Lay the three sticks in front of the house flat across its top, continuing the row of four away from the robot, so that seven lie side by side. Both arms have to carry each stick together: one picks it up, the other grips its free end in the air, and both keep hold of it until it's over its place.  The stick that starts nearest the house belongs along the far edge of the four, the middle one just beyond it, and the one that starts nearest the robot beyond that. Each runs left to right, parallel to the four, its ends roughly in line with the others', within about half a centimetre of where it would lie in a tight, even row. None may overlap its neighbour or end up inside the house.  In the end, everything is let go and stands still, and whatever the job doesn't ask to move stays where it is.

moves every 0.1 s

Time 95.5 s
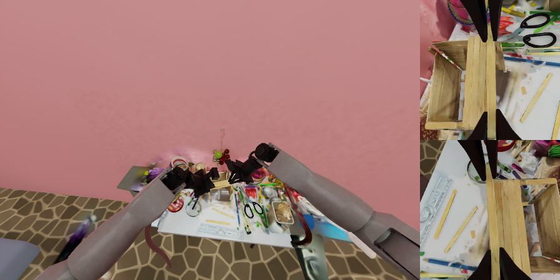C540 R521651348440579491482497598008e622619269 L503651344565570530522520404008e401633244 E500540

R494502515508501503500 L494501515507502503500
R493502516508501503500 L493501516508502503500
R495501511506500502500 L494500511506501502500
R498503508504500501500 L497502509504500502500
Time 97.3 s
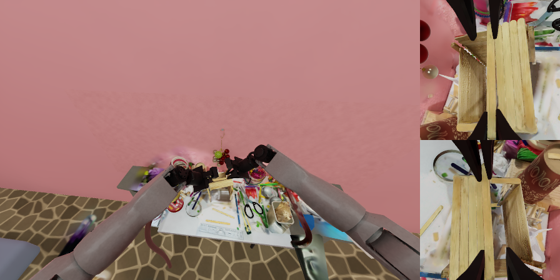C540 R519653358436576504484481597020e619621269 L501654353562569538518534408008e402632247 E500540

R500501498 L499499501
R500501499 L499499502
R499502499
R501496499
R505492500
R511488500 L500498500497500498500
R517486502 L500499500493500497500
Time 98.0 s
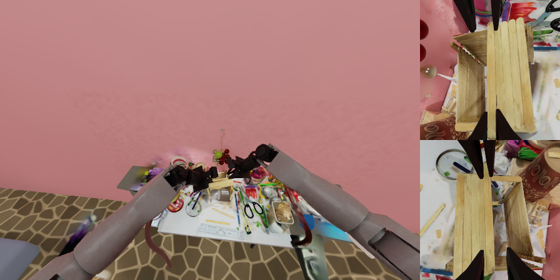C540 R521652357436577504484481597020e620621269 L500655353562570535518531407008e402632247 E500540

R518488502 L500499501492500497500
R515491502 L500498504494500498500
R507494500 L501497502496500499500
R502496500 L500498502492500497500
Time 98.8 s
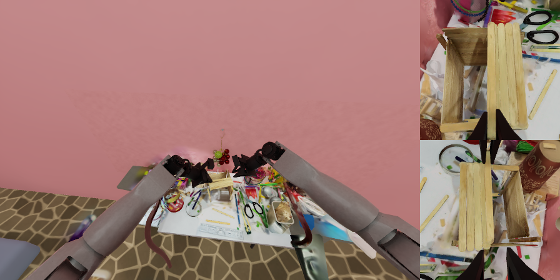C540 R526649358436577504484482597020e624619268 L500655354569571514518501402008e405631254 E500540

R499498500 L502503503
L503507500
L504508499
L504510499
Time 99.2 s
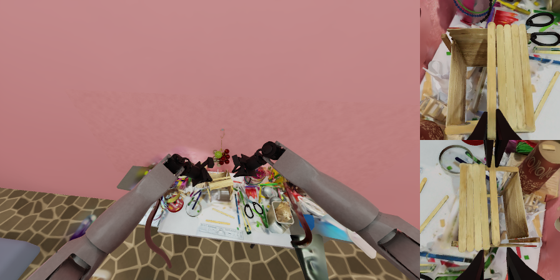C540 R526649358436577504484482597020e624619268 L500656355569571513519500402008e406631255 E500540

L504508498
L503504499
L502502499
L501502499
L501502499
L501502499
L501502499
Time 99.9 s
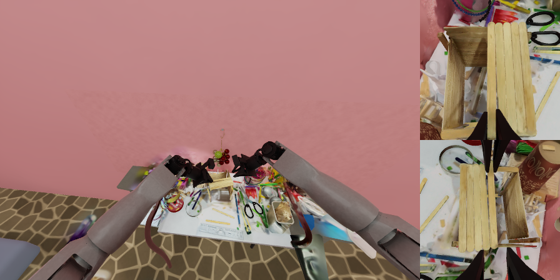C540 R526649358436577504484482597020e624619268 L501657355569571513519500402008e407631255 E500540

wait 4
L500499501
L500498502
L499498502
L499499502
hold
hold
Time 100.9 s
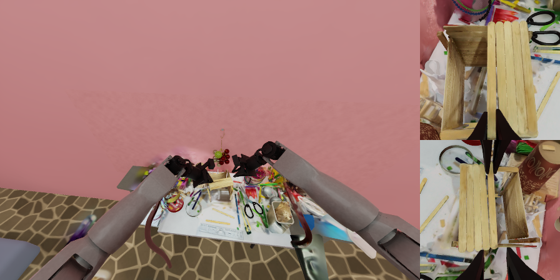C540 R526649358436577504484482597020e624619268 L501658355569571513519500402008e407631255 E500540

hold
hold
hold
hold
hold
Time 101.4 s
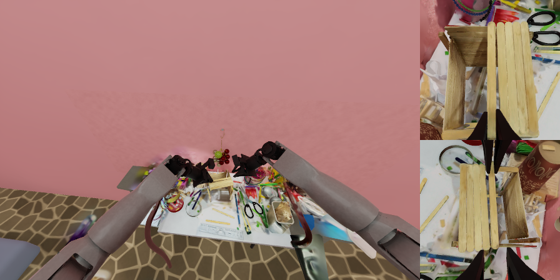C540 R526649358436577504484482597020e624619268 L501658355569571513519500402008e407631255 E500540

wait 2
L500500499500500500509
L500501499500500500509
L499501499500500500506
hold
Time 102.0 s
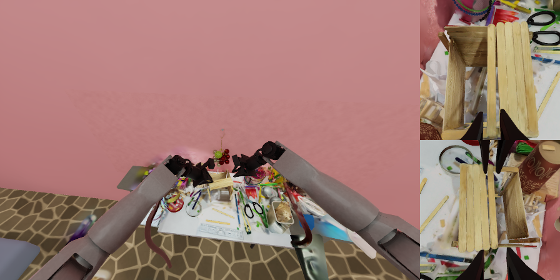C540 R526649358436577504484482597020e624619268 L501658355569571513519500402015e407631255 E500540

hold
hold
R500506487497504500500 L497495499500499500511
R500511473494508500500 L493489498500499500511
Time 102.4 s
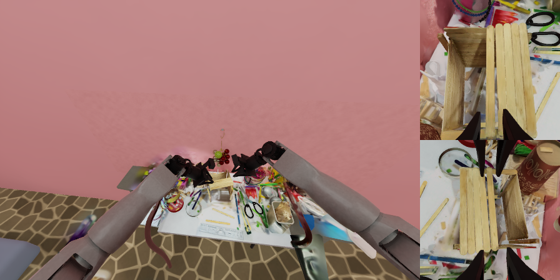C540 R526647356436576506488483598020e624619266 L501657355569571513519500402022e407631255 E500540

R500516463493510500500 L494488493500500500506
R502524459491510499500 L492490490
R501523459491510500500 L494493486
R501513476495506500500 L497498489
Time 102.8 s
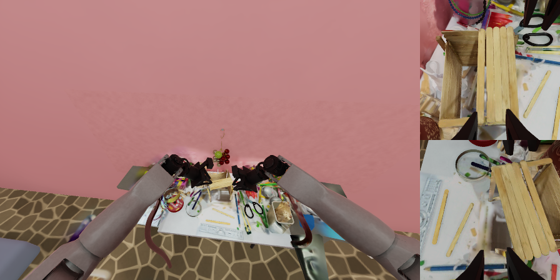C540 R525654342436577506501493600020e628624256 L499653351569571513518501402025e404630253 E500540

R502512477496506499500 L498498489
R501513473494509499500 L498495487
R500515465493510500500 L498494484
R499526461491510500500 L497496484
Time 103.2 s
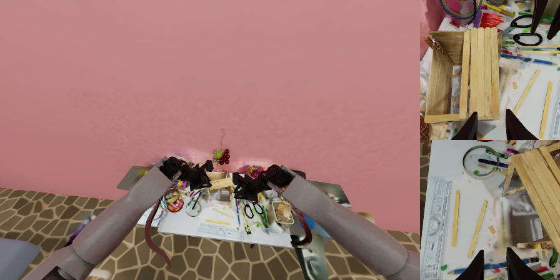C540 R526658333438578509514500599020e630627247 L499651346569571513518500402025e401630250 E500540

R499529461491511500500 L498497483
R499524467492510500500 L498497484
R498529478492509500500 L498496483
R496534487492509500500 L498495483
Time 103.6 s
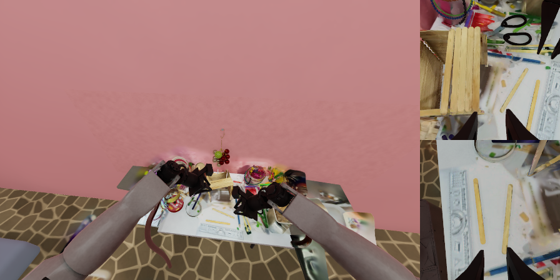C540 R525668322439579510528510596020e629633236 L499649340569571513518500402025e399631246 E500540

R495532491494508500500 L498496484500499499500
R497527498495506500500 L498498486
R498523502496504500500 L498499487
R499518506498504500500 L499499489
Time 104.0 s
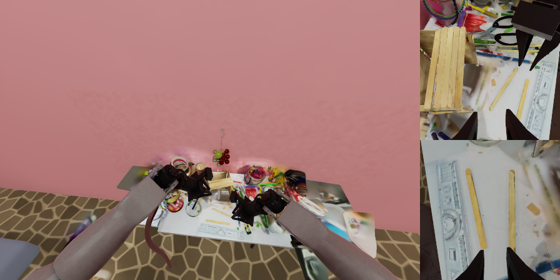C540 R524678322440580509535515592020e625637232 L499648334570570513519500402025e397631242 E500540

R499514505498503500500 L499497492
R499511504e498500504 L498498494
R499510504499502500500e500499504 L498499495e493495498
R500506502 L498499497e493495499
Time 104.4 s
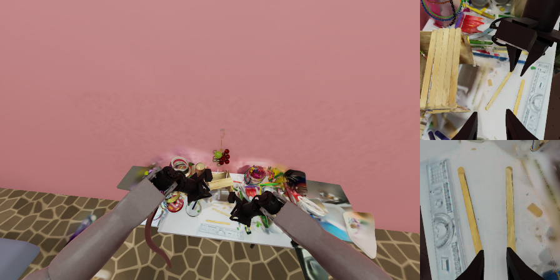C540 R523682322440579509537518591020e623638233 L498647332570570514519500402025e395630240 E500540

R500504505 L498500498
R499506505
R498507505
R497505504
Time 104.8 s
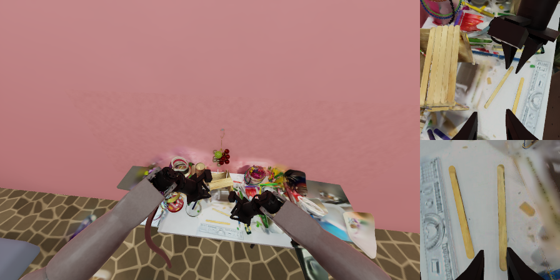C540 R523684324440580510538518591020e622638233 L498647332570570514519500402025e394630240 E500540

R497503502
R500502502e502498504
R501501502e503497504
hold
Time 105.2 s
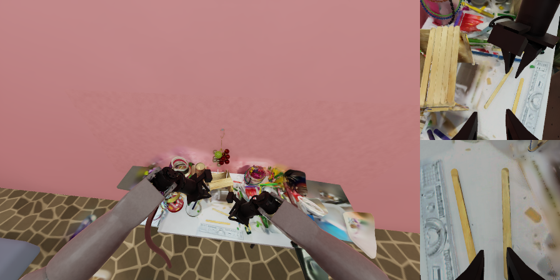C540 R522685324440579509538518591020e622638234 L498647332570570514519500402025e394630240 E500540

R503501502
R502501501
R501501501
hold
R500505503
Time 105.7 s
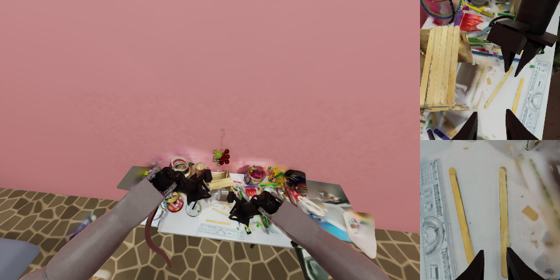C540 R522685324440579510538518591020e622638234 L498647332570570514519500402025e394629240 E500540

R501510506
R499509507
R496507504
R495505501
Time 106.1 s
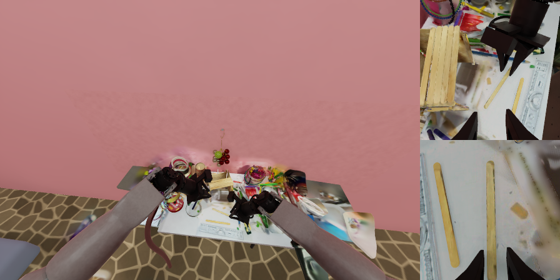C540 R523688327440580510539517591020e621638235 L498647332570570514519500402025e394629240 E500540

R497506500
R499505499500500500488e502498503
R499504499500500499488e502498503
R499504497
